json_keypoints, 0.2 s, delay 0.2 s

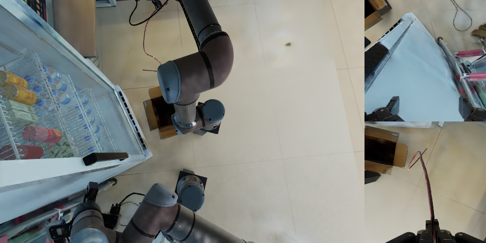R 393 -621 945, -13 -12 -98, 69 -72 -1, 5. L 377 272 1076, 49 -1 -87, -2 100 -2, 88. Camera 97 23 1778, 4 -15 -99, -97 -26 0
{"right": {"points": [408.4, -607.1, 1062.8, 384.1, -612.1, 944.7, 401.3, -630.1, 944.6]}, "left": {"points": [318.5, 272.6, 1180.6, 376.2, 325.4, 1074.8, 378.2, 217.9, 1076.9]}}

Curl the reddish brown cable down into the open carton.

{"right": {"points": [441.7, -440.6, 1060.7, 429.3, -458.0, 942.2, 449.1, -460.1, 942.1]}}
